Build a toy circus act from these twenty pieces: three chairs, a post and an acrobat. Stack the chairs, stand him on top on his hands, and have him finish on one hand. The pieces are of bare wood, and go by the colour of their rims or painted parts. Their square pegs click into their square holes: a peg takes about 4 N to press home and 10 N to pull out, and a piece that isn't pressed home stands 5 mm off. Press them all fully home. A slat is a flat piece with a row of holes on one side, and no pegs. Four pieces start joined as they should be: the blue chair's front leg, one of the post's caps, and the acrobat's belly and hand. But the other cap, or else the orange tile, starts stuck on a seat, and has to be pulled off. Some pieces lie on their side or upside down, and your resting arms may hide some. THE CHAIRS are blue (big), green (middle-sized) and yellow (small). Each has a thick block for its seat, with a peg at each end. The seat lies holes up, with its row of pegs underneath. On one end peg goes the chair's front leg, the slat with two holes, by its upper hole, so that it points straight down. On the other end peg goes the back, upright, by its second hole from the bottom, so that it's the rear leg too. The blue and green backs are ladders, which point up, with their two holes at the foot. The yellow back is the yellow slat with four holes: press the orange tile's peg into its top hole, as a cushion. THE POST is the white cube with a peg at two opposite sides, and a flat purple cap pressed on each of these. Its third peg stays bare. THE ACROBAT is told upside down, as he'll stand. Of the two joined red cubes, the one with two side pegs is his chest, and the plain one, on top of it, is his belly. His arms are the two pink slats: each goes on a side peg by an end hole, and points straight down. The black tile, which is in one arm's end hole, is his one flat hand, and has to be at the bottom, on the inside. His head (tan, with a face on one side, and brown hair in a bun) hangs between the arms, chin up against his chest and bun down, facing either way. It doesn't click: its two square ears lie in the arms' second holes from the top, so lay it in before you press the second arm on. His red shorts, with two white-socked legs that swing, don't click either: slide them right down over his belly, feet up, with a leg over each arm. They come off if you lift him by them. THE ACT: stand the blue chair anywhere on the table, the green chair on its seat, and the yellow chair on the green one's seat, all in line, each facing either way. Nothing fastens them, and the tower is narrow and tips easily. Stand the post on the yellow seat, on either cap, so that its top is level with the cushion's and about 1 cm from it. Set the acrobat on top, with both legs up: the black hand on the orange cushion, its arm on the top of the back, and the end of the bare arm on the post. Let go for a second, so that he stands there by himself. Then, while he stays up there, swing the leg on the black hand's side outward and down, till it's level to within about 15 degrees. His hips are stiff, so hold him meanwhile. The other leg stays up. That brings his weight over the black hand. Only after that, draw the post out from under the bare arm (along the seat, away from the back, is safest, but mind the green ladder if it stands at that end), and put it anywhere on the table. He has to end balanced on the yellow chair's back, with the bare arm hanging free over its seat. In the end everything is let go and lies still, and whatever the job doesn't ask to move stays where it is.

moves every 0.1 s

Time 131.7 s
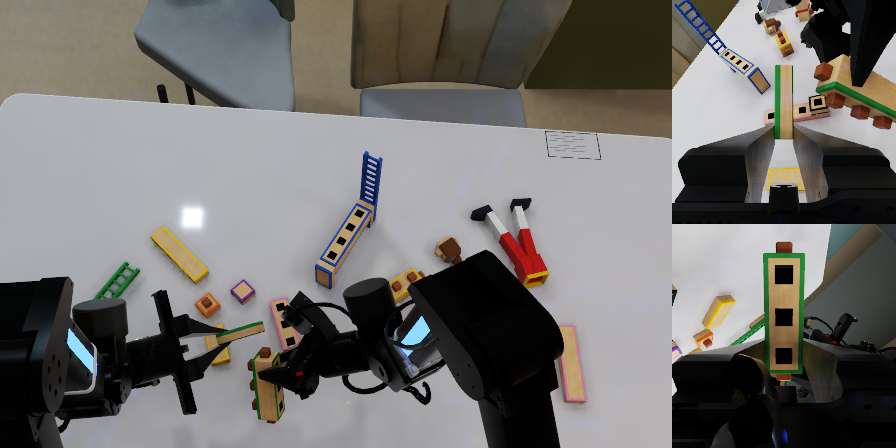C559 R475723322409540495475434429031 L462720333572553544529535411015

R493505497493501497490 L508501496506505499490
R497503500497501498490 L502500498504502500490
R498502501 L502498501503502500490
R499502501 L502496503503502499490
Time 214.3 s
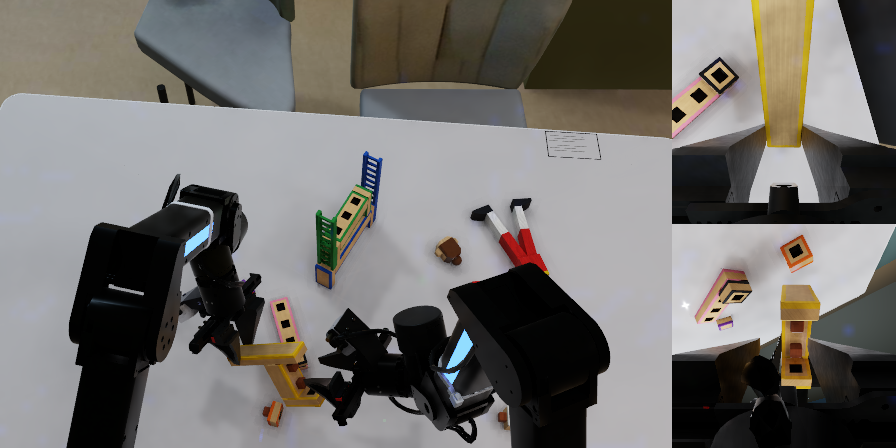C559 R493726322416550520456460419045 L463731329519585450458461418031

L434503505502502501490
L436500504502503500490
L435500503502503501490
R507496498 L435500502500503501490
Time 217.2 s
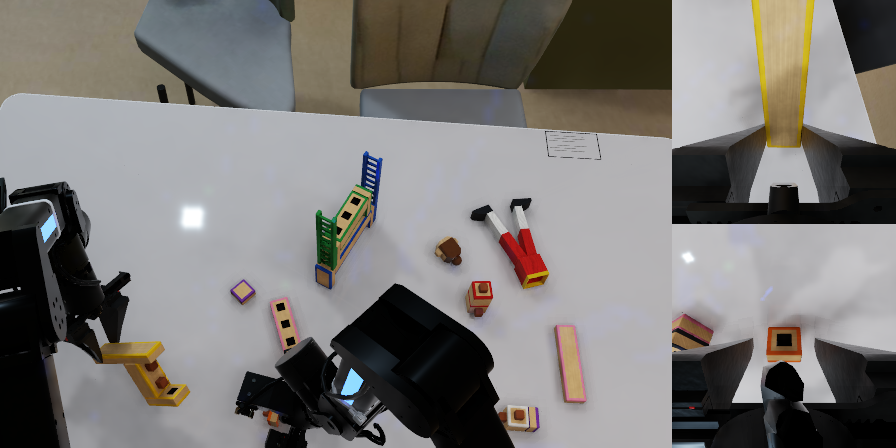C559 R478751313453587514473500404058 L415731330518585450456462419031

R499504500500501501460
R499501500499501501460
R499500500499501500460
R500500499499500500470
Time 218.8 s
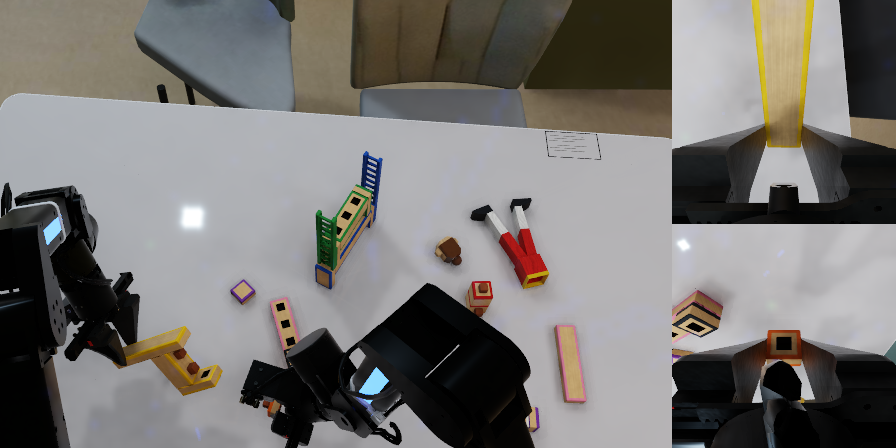C559 R479741314444582515470497405031 L427726328531584455485458411031

R502473510503503520490 L539482501496466501490
R500473512505503521490 L540481501495466500490
R500474513507502521490 L540481500493467499490
R500473513507502521490 L540481500491468498490
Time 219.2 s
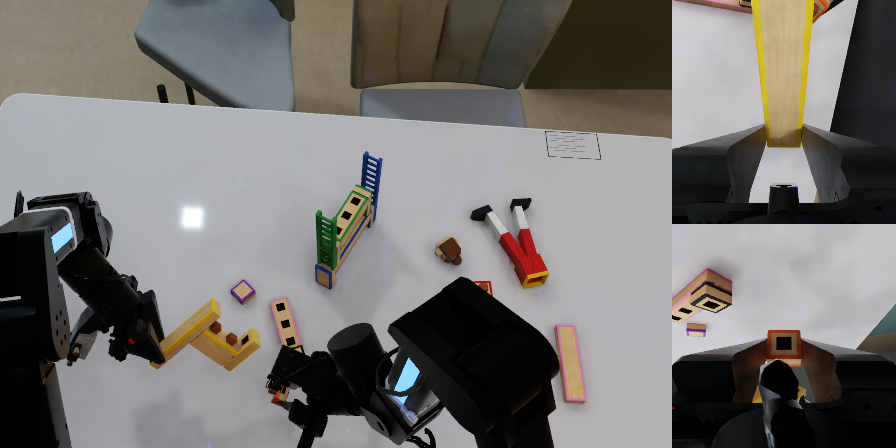C559 R481733317427565520467491406031 L441720327546581463521450416031

R501473514508501521490 L540481501489468497490
R502474512508500520490 L540480500487469496490
R502473512510499519490 L540479500486470496490
R502472512511498519490 L540479500484470495490
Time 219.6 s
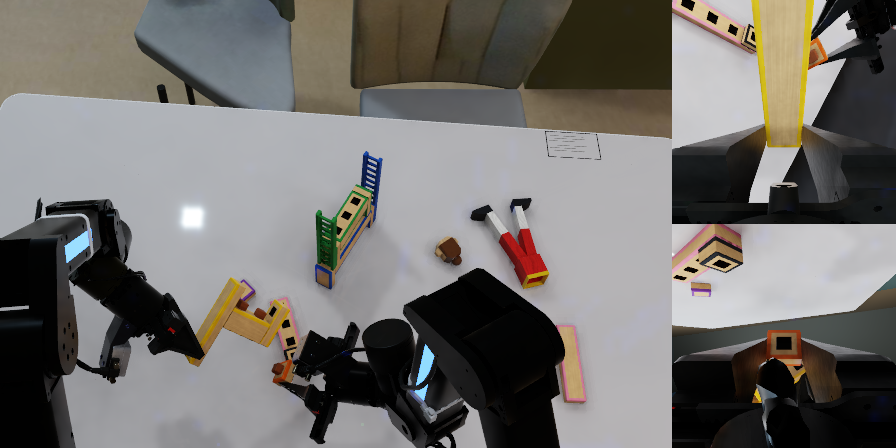C559 R483724322413543525468491406031 L455713326561573470547436439031

R502470513512497519490 L541479500482471494490
R501469511513497518490 L541478499481473493490
R495471508511497513490 L536480500483477494490
R489474506508498509490 L530482501485481494490
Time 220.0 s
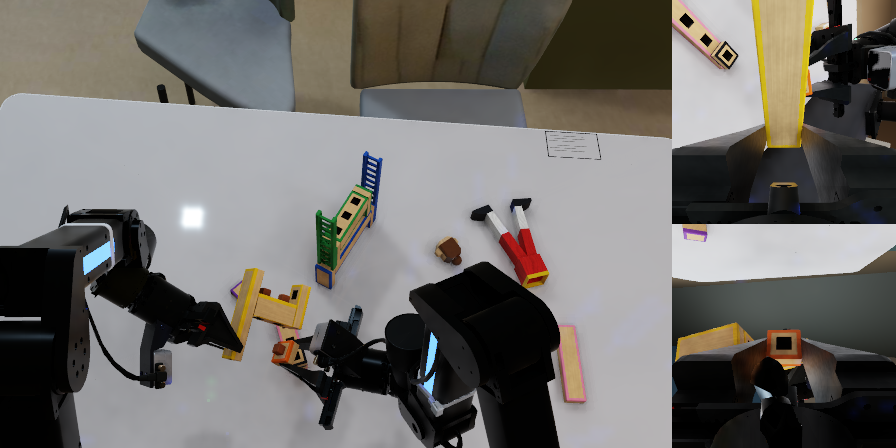C559 R482715326406522526473497404031 L468707325573563474557423471031

R489482503504499504490 L520487502490487495490
R491488501502499502490 L515489502493491495490
R496494501 L509492502497494497490
R499498501 L506493502499497497490
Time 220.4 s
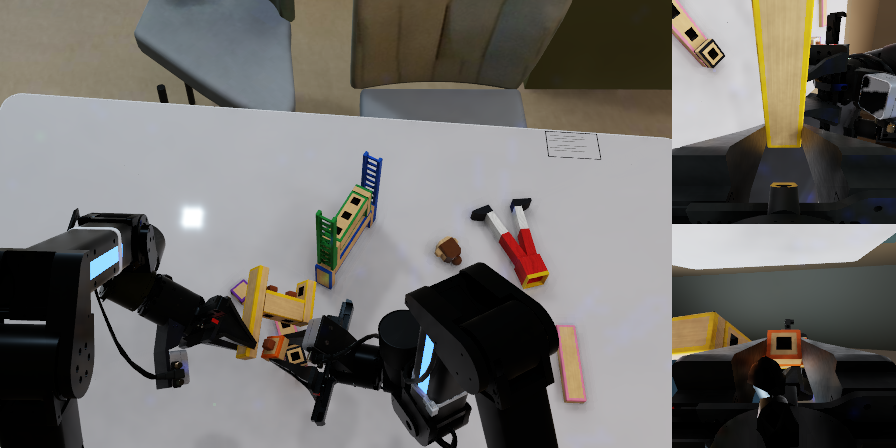C559 R480711326405518525475498403031 L472706325577559476557420483031

R499498501 L504494503501498497490
R499498501 L504494503501499497490
R500498501 L504495503501499497490
R500498501 L504495502501499497490
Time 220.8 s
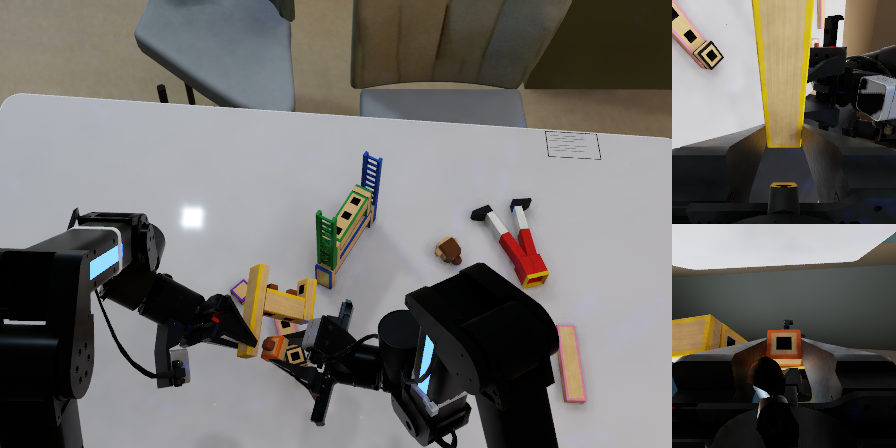C559 R479711326405518525475498403031 L472705325578559477556419484031

R500498502 L503496501
R500499501 L502497501
L501498501
hold
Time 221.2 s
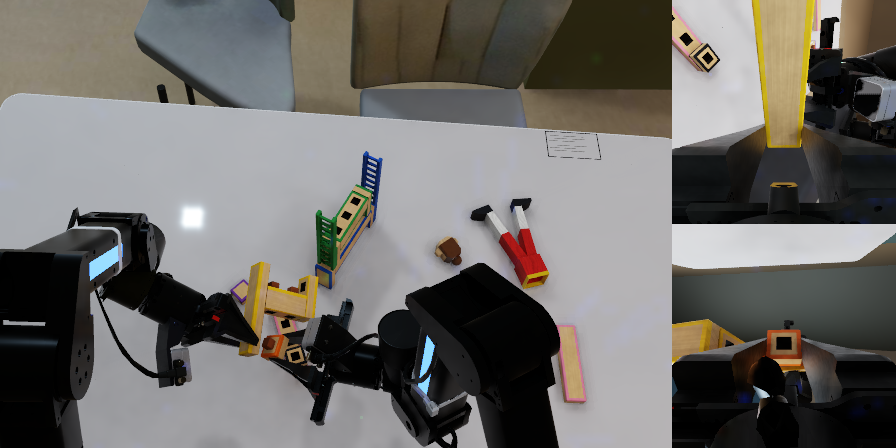C559 R480711326405518525474498403031 L473704326579558477555418483031

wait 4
R499500499499501500490
R499501497498502500490
R497499499
R496496501
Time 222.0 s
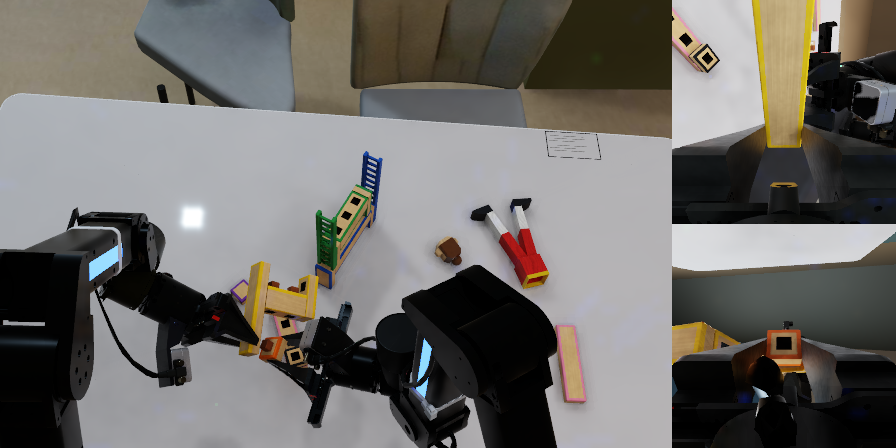C559 R479711325405519526473497404031 L473704326579558477555418483031

R496494502
R496495501
R494499499
R493503497
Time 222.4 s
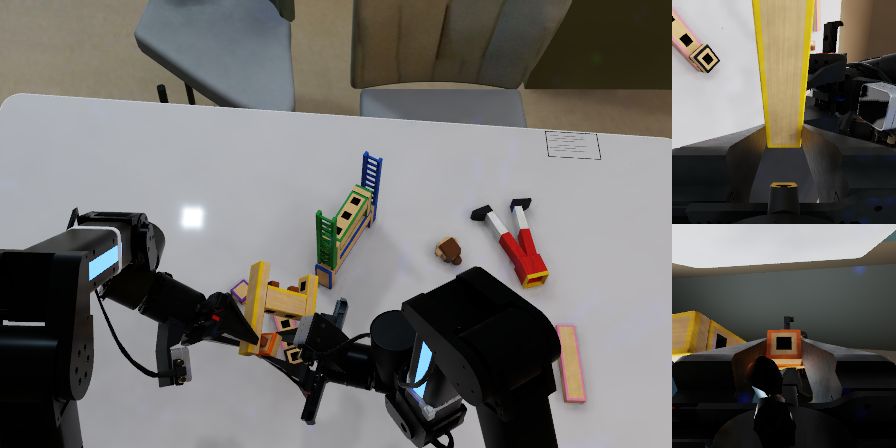C559 R477709326406519527472497404031 L473704326579558478555418483031

R492504495
R492504494
R495501497502496494490
R498500498504492489490
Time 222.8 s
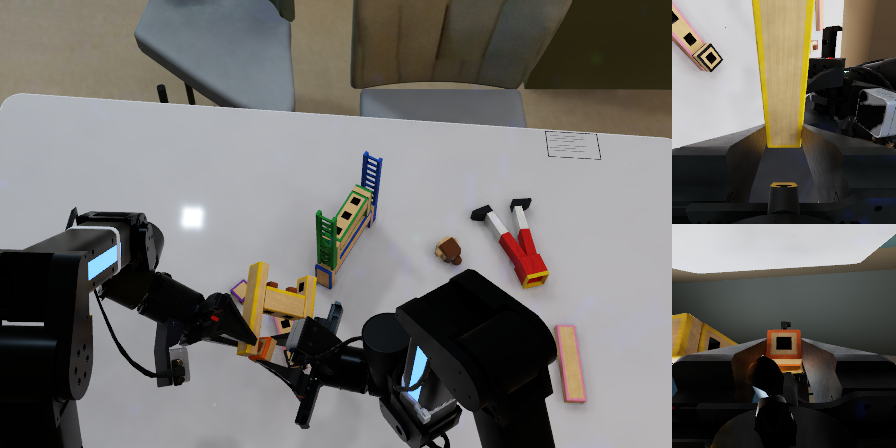C559 R475710325406521527472497404031 L472705326578559477556419483031

R500501498505490485490 L502499500
R501500498505488485490 L503499499
R501500498505489485490 L503499499
R501500497504490486490 L502499499
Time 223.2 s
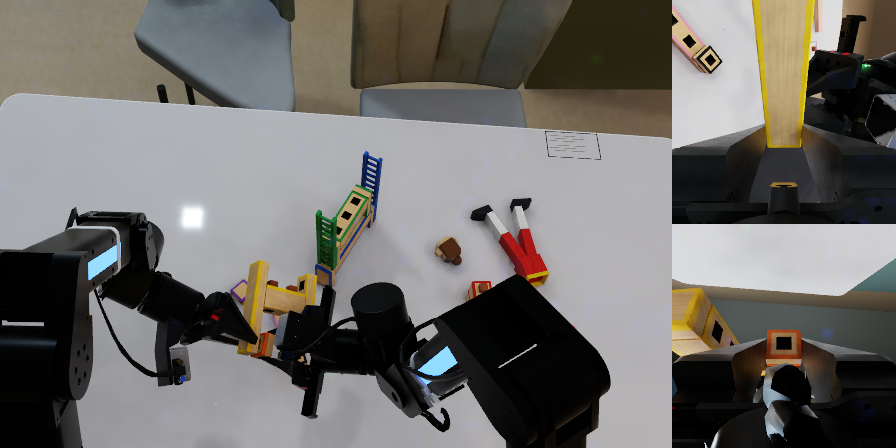C559 R476709326409537519484509402030 L472704326578558478556419483031

R500499498502493491490
R498498498500496496490
R491490499502496502490 L502500499
R485482500504496505490 L504501499
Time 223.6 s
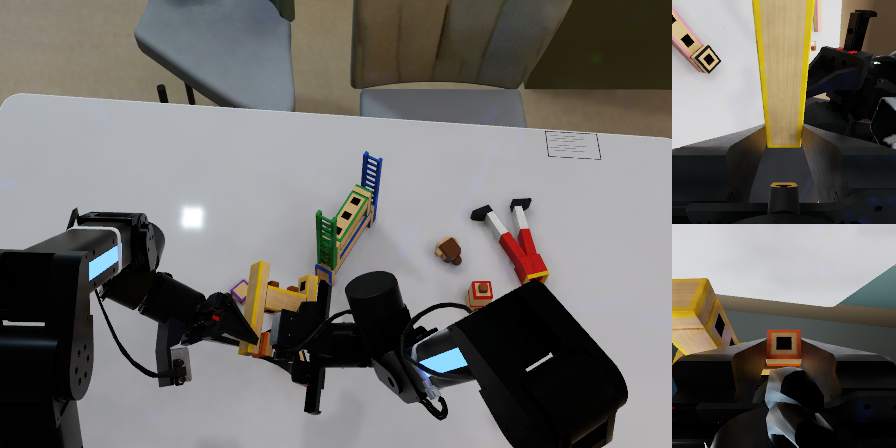C559 R476708326411544515489512401030 L473704326578558478555419483031

R485482499505496505490 L503501499
R488484499504493504490 L503501499
R490486500504489504490 L503501500
R490485499501492502490 L503501500
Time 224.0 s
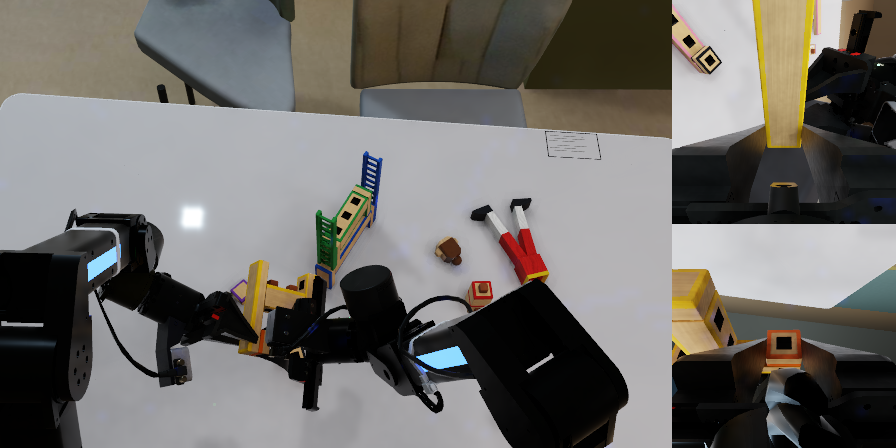C559 R475708326412546512493513401031 L473704326579558479556418485031

R489484497498497501490 L503501498
R489486496501502506490 L503501497
R489487497505506511490 L502502498
R488486499508501513490 L502502499
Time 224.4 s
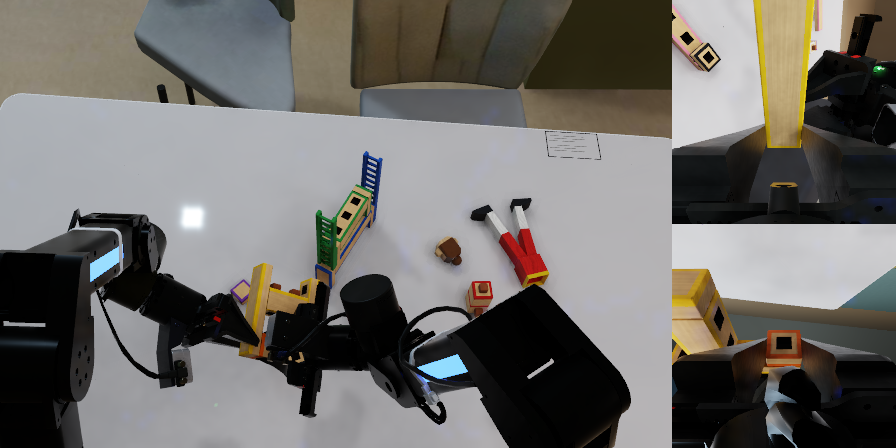C559 R475708325412545518486512402031 L473705325578559477556419483031

R488484502510495513490
R489482501506492508490 L502498501
R490481499502491503490 L503498499
R493487498501493501490 L502498499
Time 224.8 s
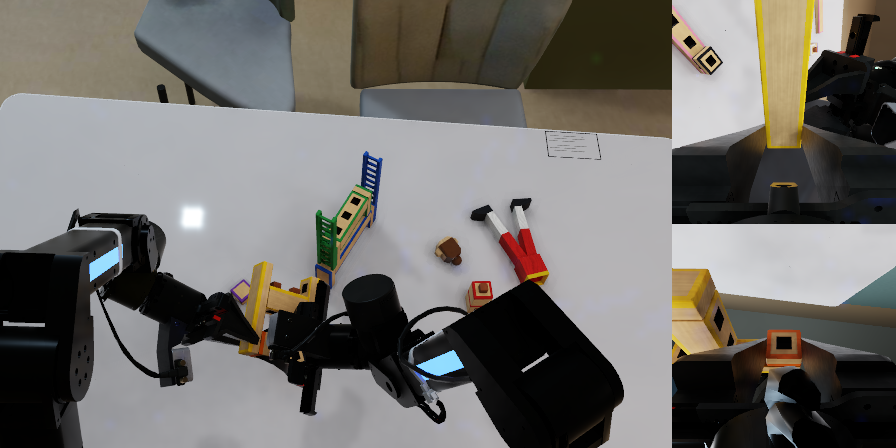C559 R475708326411543517487513402031 L473705326578559479556419483031

R496491497501495503490 L500498499
R497495497501496503490 L499500498
R498496497501496503490 L499500498
R500499497501497502490 L498500498
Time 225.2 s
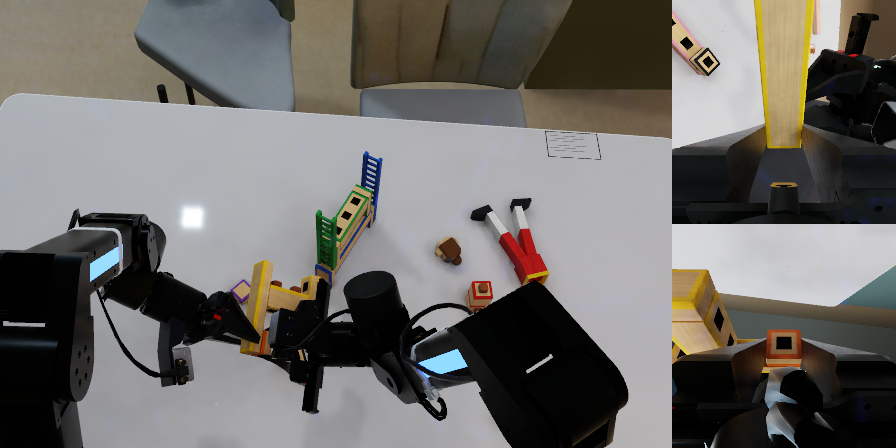C559 R476708326411544516489513401031 L473704326579558479555418483031

R501501497500498501490 L497500498
R502503498 L497500499
R503504498499499500490 L497500499
R502504499 L497500500
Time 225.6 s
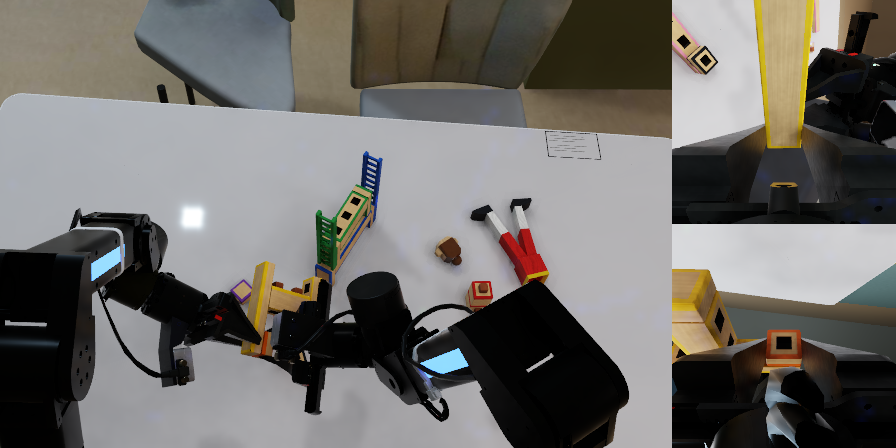C559 R476708326411543515490513401031 L474704326579557478555418483031

R502504499 L496500500
R502504499 L497500500
R502504498 L497501500
R502505498 L497501500
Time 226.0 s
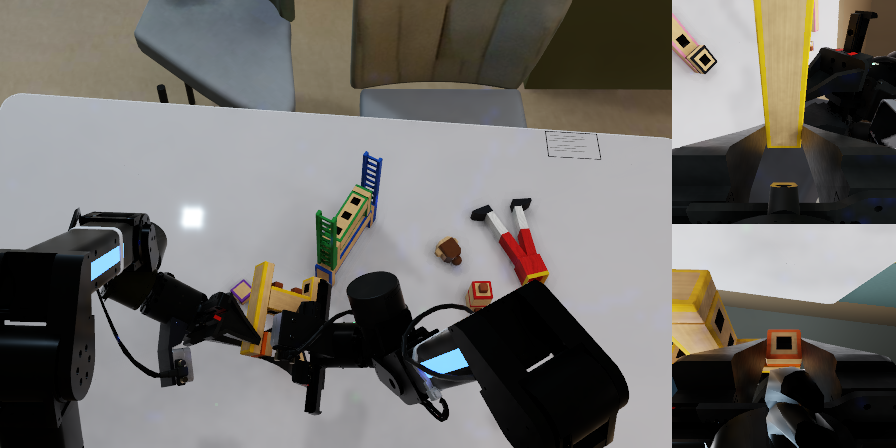C559 R476707326410542515490513401031 L473704326579557478554418483031

R502505499 L498501500
R501505499 L498501500
R502504498 L498501500
R502504498
R502504499
R501503500
R501503500
R501502500
R501502500
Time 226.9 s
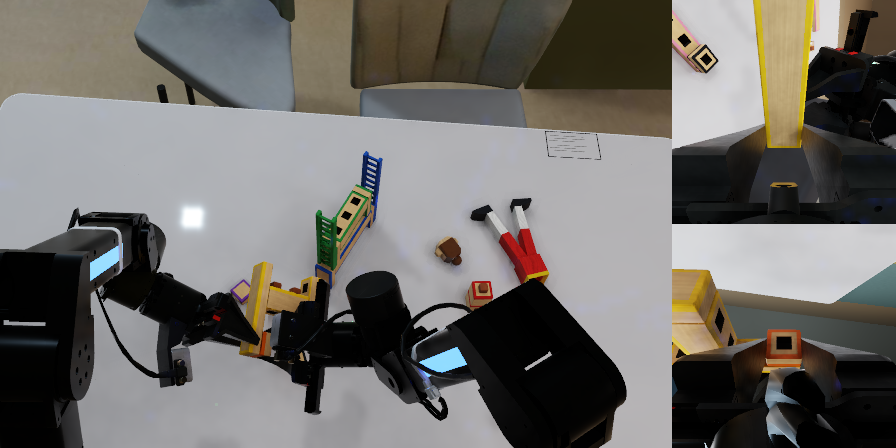C559 R476708326410542514491514401031 L473704326579557477555418483031

hold
L499501500500500501516
L499501500500500501516
L499501501500500501513
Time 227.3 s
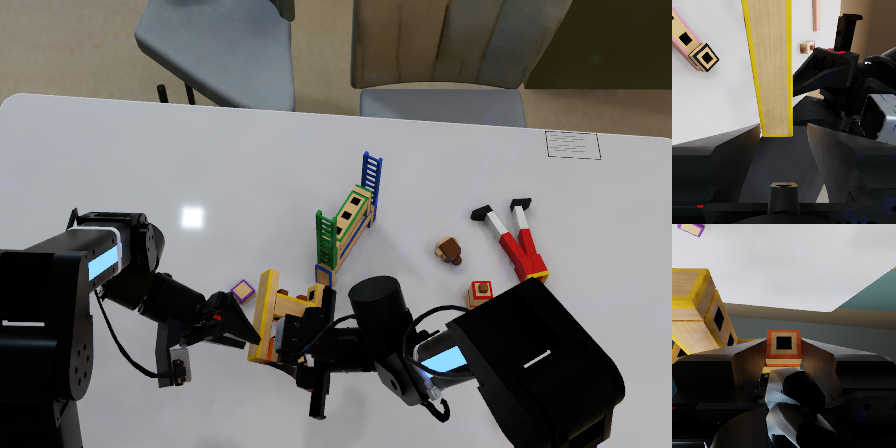C559 R478711325412546514489510401031 L473704325579557477555418484044

R496490503503499503490 L501501501
R493487503504498504490
R494489501503498504490
R496493500502498503490
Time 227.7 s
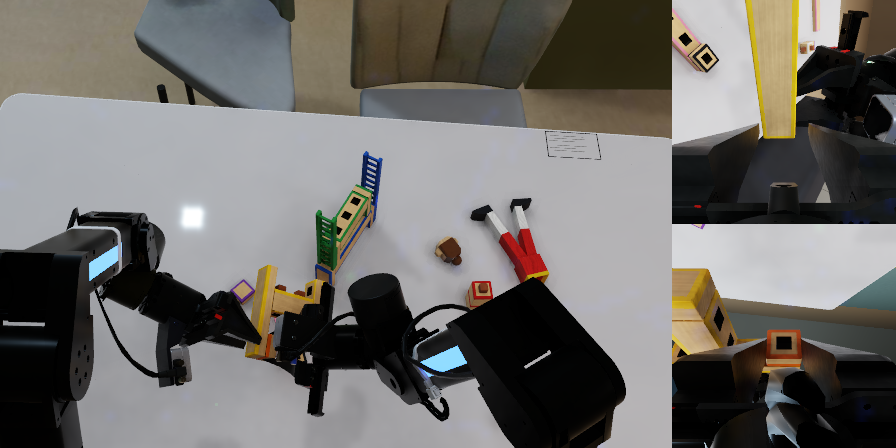C559 R477710326412544515490512401031 L473704326579558477555418484046

R498496499
R499498499
hold
hold
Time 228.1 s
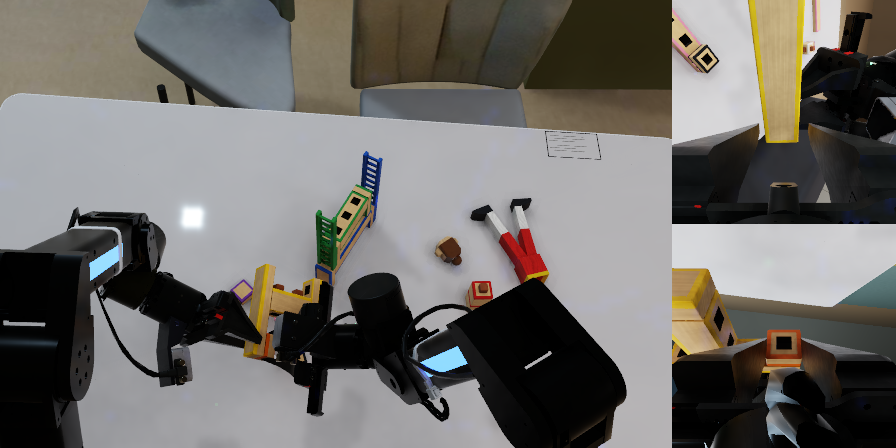C559 R477709325411543514490512401031 L473704326579558478555418483046

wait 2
R507501499 L495497501
R514501498 L492494502
R527491502495506501490 L482490510
R537481508490512503490 L474487517
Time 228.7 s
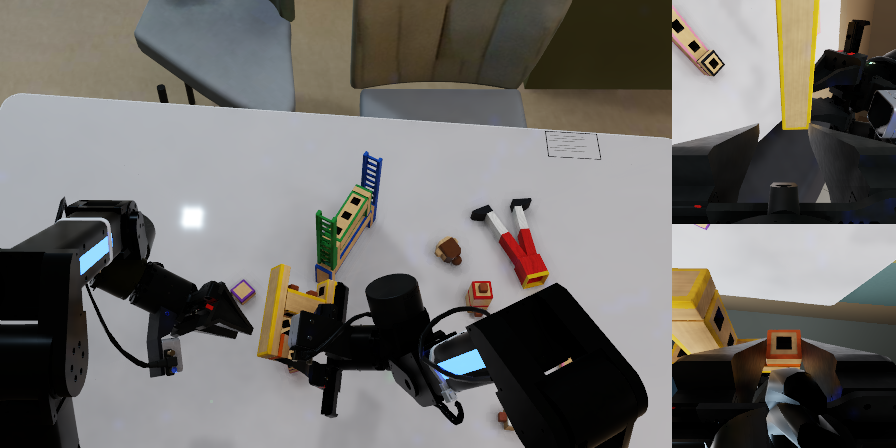C559 R484706326411543517486509401031 L469701330578558479556419482046

R535475514486518506490 L470489522502502500500
R530476516483521507490 L470492522505504501500
R525477518481522509490 L473495521510508502500
R525478521481523510490 L475497519514510503500
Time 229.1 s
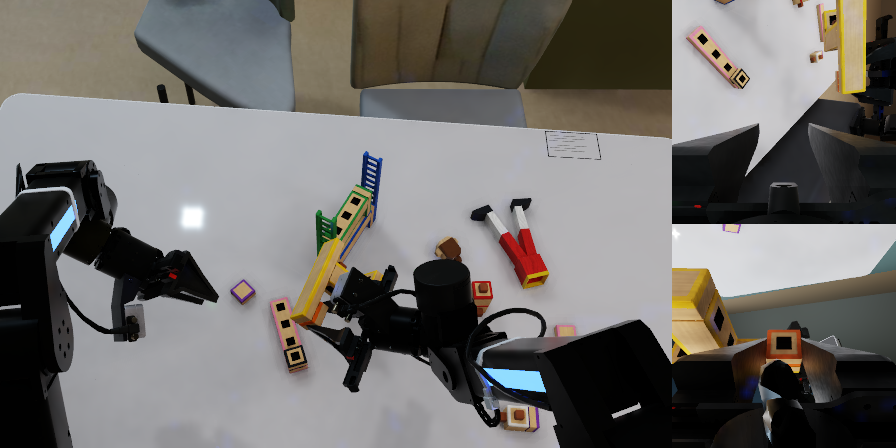C559 R494696333413538531462488408031 L457698340576563481556423470046

R523478523481523511490 L479500514515512503500
R522477524482523512490 L481502512515512503500
R521477525482522514490 L484504509515512504500
R521476526483522515490 L486505508516512504500
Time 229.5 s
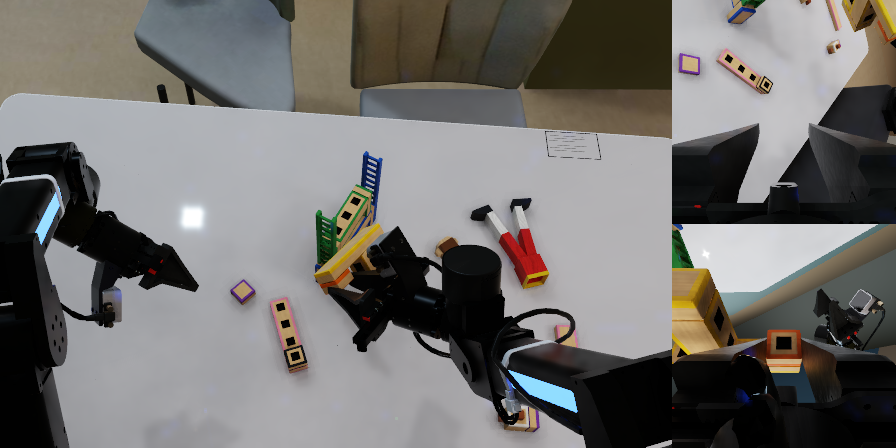C559 R501688340417535544445464424031 L451698344570569484555433450046

R520475527484522516490 L487506507517513505500
R519474528486522517490 L487505507518513505500
R519474529486521519490 L487504503518513505500
R518474530487521520490 L487505500517513506500
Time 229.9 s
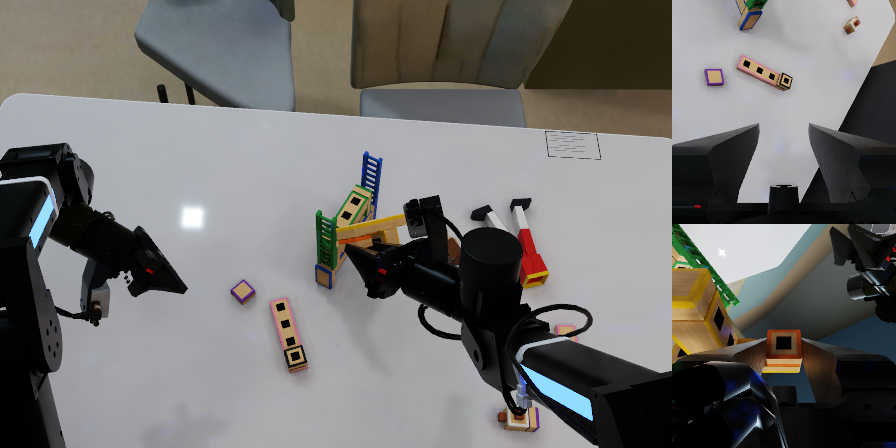C559 R507679349423528557440439449031 L447700345564576488549448430046

R518473531488520521490 L488505487515512506500
R518472532488520522490 L490506476513511506500
R517472534489519523490 L494504468505505504500
R517474535489518523490 L498503465499500501500
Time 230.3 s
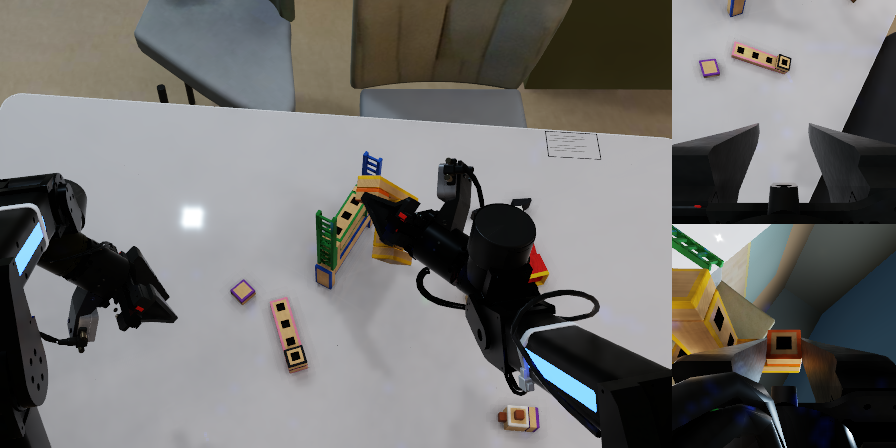C559 R512667362432518572453415476031 L445701334557581491543460419046

R516473537490517524490 L501502462492494498500
R515472538491516525490 L503501461489491497500
R512474543492516526490 L505499463487489496500
R510475547492515527490 L506498465485488495500
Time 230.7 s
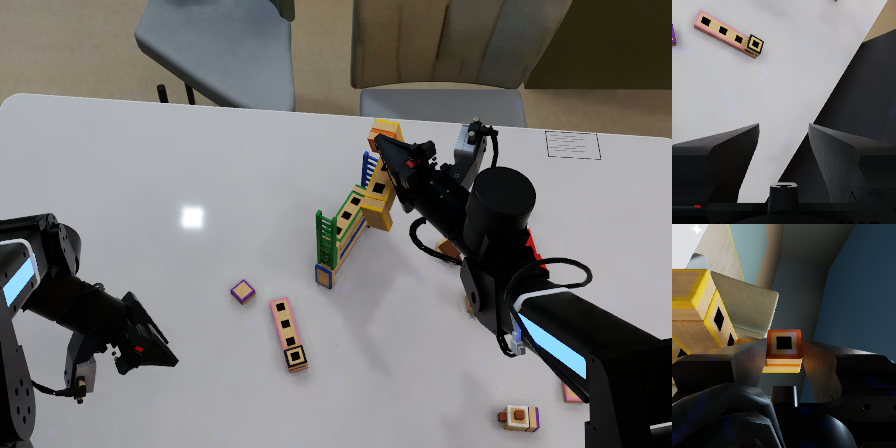C559 R515657377442507581479402494031 L447701319562577485550447431046

R504494550493513524490 L507497466484487495500
R498512551495510520490 L507497467484487495500
R492537537496507512490 L507497470484487495500
R490549523499505506490 L506497471483487495500
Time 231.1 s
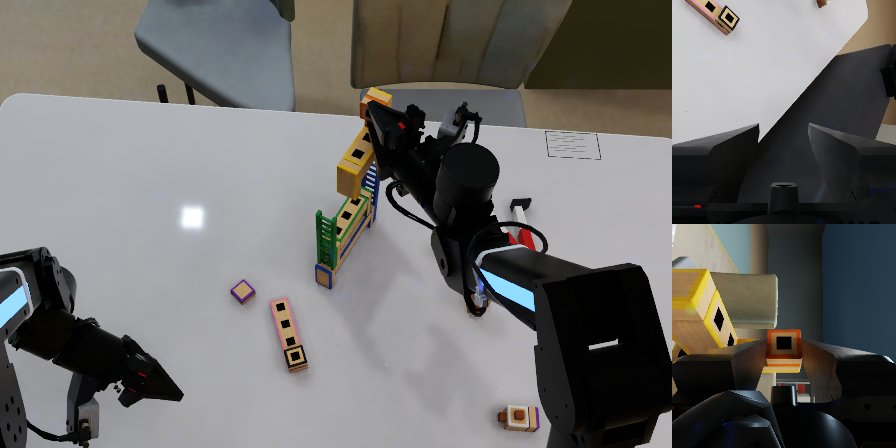C559 R511665392448503586499400503031 L450701307569569481555432452046

R490552512501503503490 L506496472483488495500
R492553507502503501490 L507496473482488495500
R498544504502503501490 L506496478485489496500
R502536503502503501490 L505496482487490496500
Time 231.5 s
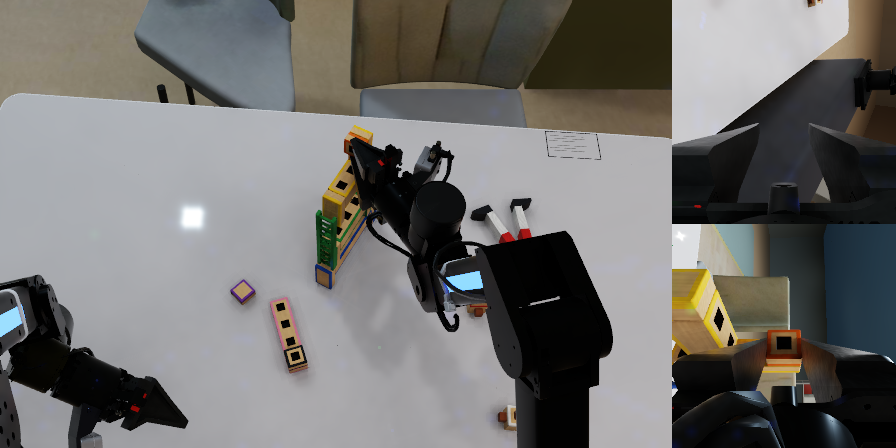C559 R507686393448503585501400504031 L453700298576561478556421475046

R504522503502503500490 L504497488491493497500
R505514503502503500490 L503497492493496498500
R505506504501503500490 L502497496496498499500
R505503503501503500490 L501498497498498499500
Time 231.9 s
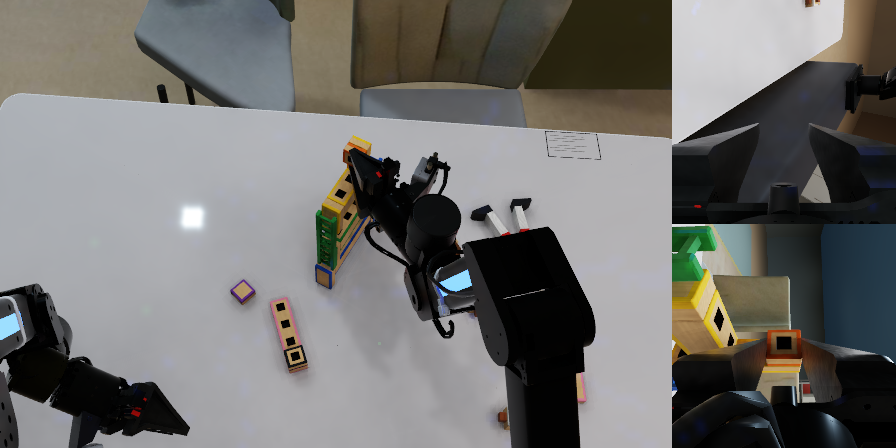C559 R507691393448501586501400502031 L453700296578559478556419481046

R505502503500503500490 L501498498
R505502503 L501498498
R505503503 L501498499
R505503503
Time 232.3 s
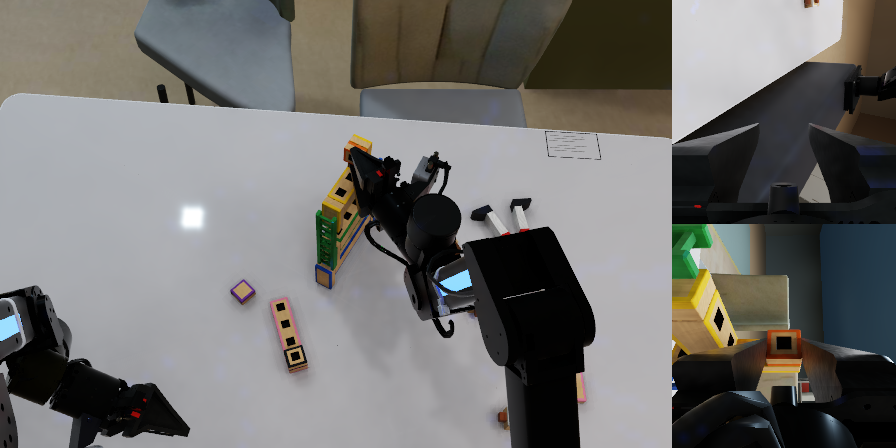C559 R507690394449501586502400502031 L453699295578559478556419482046

R504503502
R503502501
R502501501
hold
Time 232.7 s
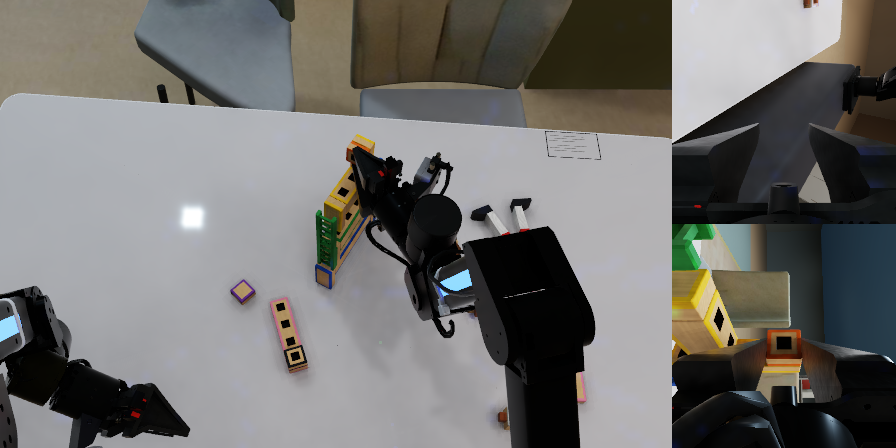C559 R508691394450501587501400502031 L454699295578558478556419483046

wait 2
R500504500500500499490
R500506499501499499490
R500507499
R500505499502499498490
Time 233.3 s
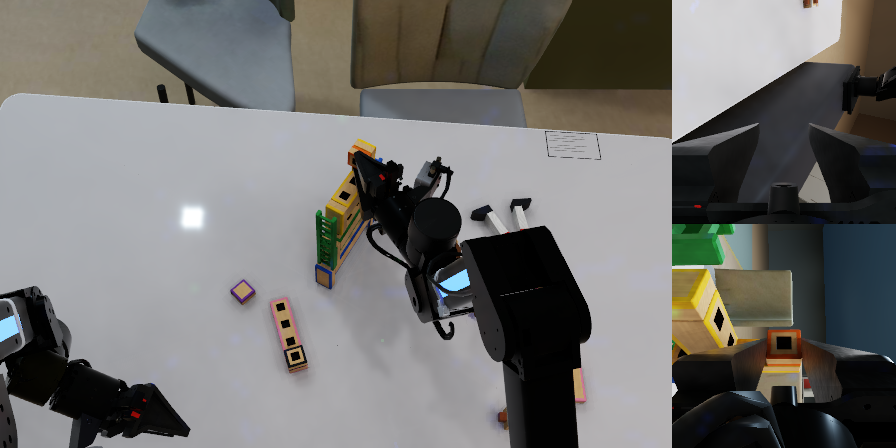C559 R509694394451502587501400503031 L454699295578558478556419483046

R499503499502498498490
R499501499502498498490
hold
R498498499
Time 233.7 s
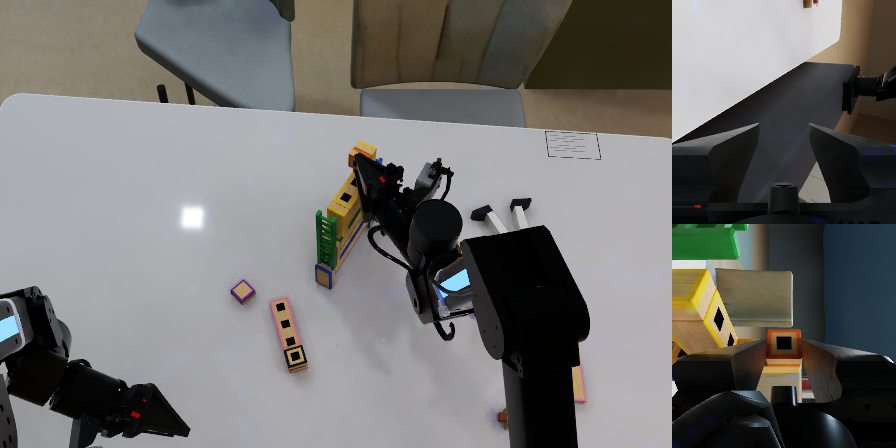C559 R509695394450502587500400502031 L454699295578558478556419483046

R498498499
R498498499
R499499499
R499499500
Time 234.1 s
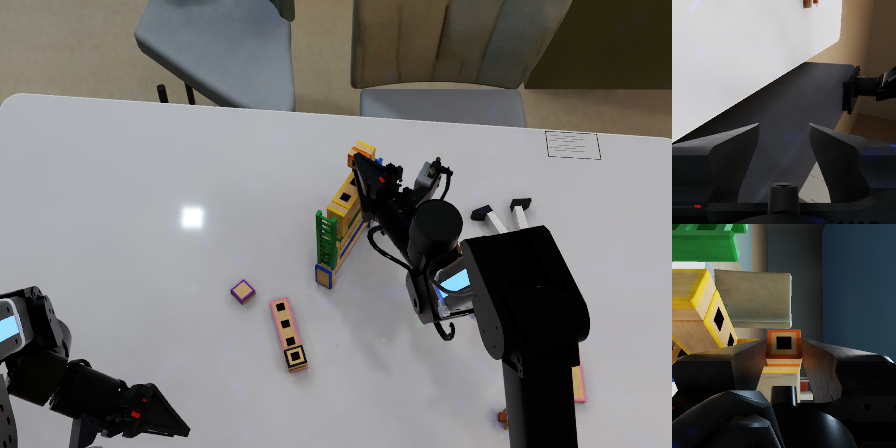C559 R509694394450501586499400501031 L454699295578558478556419483046

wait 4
R499501499
R499502499
R499502499
R499502499
hold
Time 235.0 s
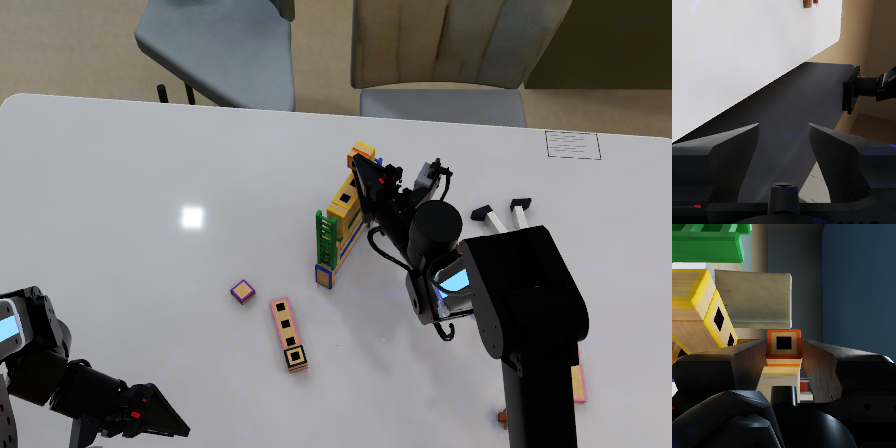C559 R509695394449501586499400501031 L454699295578558478556419483046

hold
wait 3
R500500500500499500520
R500500500500499500520
R500500501500500500516
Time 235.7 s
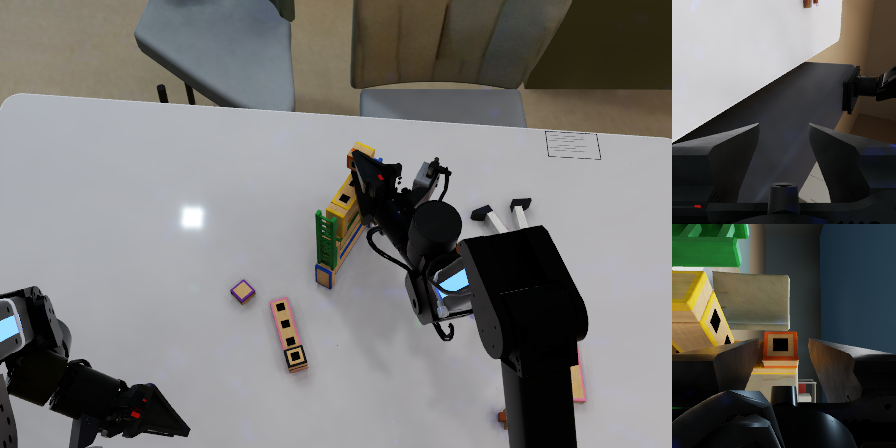C559 R508694394449500586499400500048 L454699295578558478556419483046

R501502501
R501503500
R501503500
R501503500
R501502500
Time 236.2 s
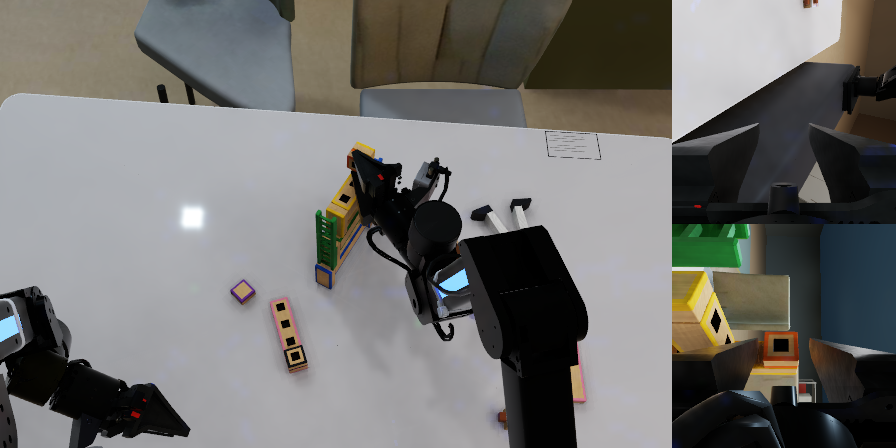C559 R508694394449500586499400500049 L454699295578558478556419483046

hold
hold
hold
hold
R504500493 L501503505500502501513
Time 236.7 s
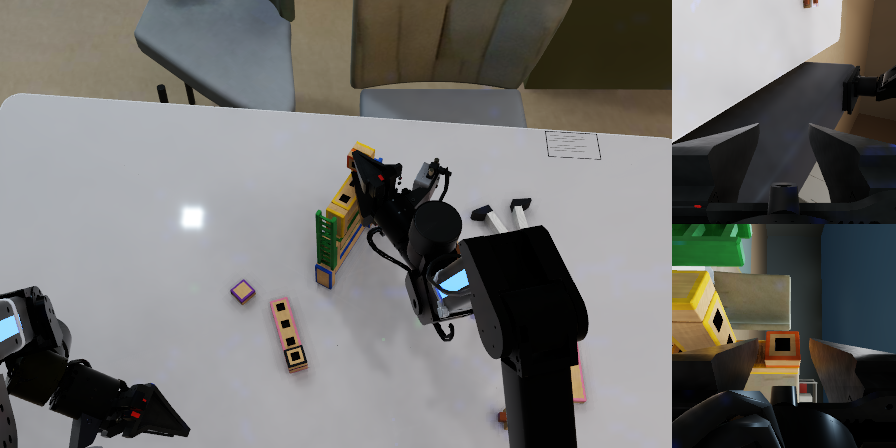C559 R508695394449501586499400500049 L454699295578558478556419483046

R508500486 L501506510500504503513
R520502470495502497500 L503514523502508508507
R531504458490505494500 L504521533504512512500
R537513453482507491510 L505526540506513515500
